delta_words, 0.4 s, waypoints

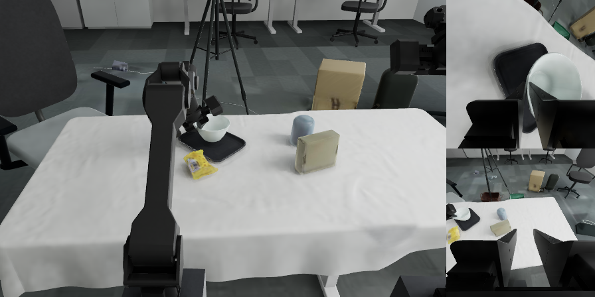R 412 245 656, 4 64 76, 100 -1 -4, 28. L -80 545 923, 12 86 50, 86 -34 38, 4. Camera 612, 0 56 83, 100 -1 0

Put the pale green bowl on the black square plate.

R up 1 tipaway 0 open 2 L right 1 down 16 near 1 tipaway 0 close 4
